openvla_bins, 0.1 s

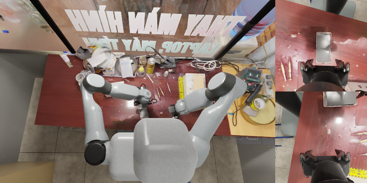R 287 184 1265, 0 30 96, -17 -94 29, 89. L 35 107 1290, 0 30 95, -98 21 -7, 87. Camera 1342, 0 -29 -96

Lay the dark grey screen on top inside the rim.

128 128 128 128 128 128 254 126 120 125 128 128 128 253
